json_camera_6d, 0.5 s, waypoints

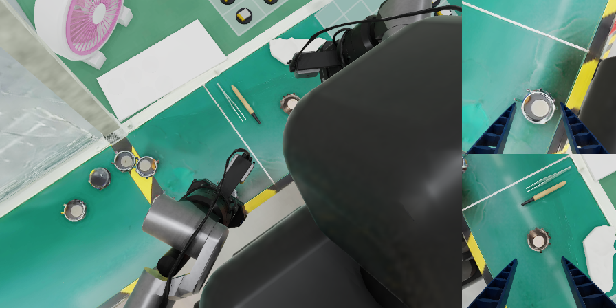R 171 -136 909, -37 26 89, -16 -96 21, 63. L -12 91 930, 20 -13 97, 84 53 -10, 63. Camera 945, 0 -21 -98
{"right": {"position": [0.171, -0.136, 0.909], "rotation": [-0.914, 0.063, -0.401, -0.159, -0.965, 0.209], "gripper": 0.063}, "left": {"position": [-0.012, 0.091, 0.930], "rotation": [0.502, -0.838, -0.213, 0.841, 0.530, -0.104], "gripper": 0.063}}

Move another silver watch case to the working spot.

{"right": {"position": [0.171, -0.136, 0.909], "rotation": [-0.914, 0.063, -0.401, -0.159, -0.965, 0.210], "gripper": 0.064}, "left": {"position": [-0.024, 0.097, 0.864], "rotation": [0.503, -0.837, -0.214, 0.841, 0.532, -0.104], "gripper": 0.064}}
